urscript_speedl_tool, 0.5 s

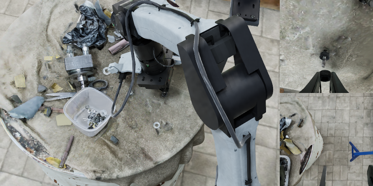R 40 470 788, -49 87 9, 19 1 98, 98. L 58 744 379, 28 95 -10, 23 3 97, 14. Camera 792, 0 90 43, 100 0 0

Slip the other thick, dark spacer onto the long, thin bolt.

speedl(in_tool([0.000, 0.000, 0.000, 0.00, 0.00, 0.00]), a=5) # right
rq_move(0) # right
speedl(in_tool([0.002, 0.001, 0.000, 0.00, 0.00, 0.00]), a=5) # left
rq_move(232) # left
